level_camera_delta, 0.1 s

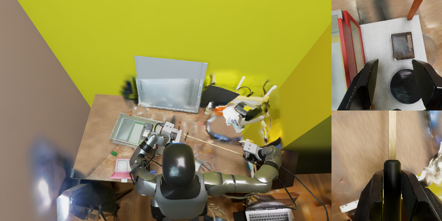R 404 1045 315, -39 91 17, 41 1 91, 18. L -9 1084 453, 22 85 49, 91 0 -41, 43. Camera 1156, -2 87 50, 100 2 0

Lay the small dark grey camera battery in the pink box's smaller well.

R501500500500501500482 L508498502499497499515
